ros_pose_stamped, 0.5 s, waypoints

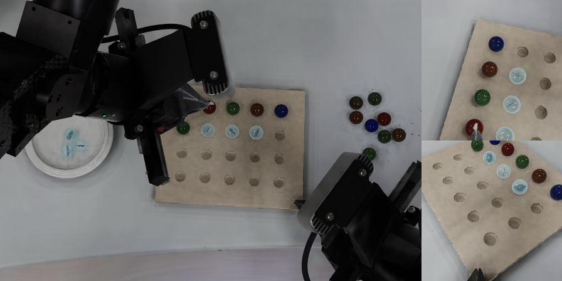R 303 -83 17, 53 66 -53, 78 -63 -1, 0. L 406 19 35, 12 -66 -74, -98 -19 1, 0. Camera 162 6 691, 30 0 -95, -3 -100 -1
right_pose: {position: {x: 0.3031, y: -0.0830, z: 0.0171}, orientation: {x: -0.790, y: -0.375, z: -0.437, w: 0.212}}
right_gripper: {position: 0.0000}
left_pose: {position: {x: 0.4061, y: 0.0194, z: 0.0353}, orientation: {x: 0.723, y: -0.591, z: 0.273, w: 0.231}}
left_gripper: {position: 0.0000}

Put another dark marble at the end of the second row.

right_pose: {position: {x: 0.3364, y: -0.1361, z: 0.0434}, orientation: {x: -0.795, y: -0.488, z: -0.314, w: 0.174}}
right_gripper: {position: 0.0210}
left_pose: {position: {x: 0.4299, y: 0.0531, z: 0.0141}, orientation: {x: 0.692, y: -0.542, z: 0.378, w: 0.292}}
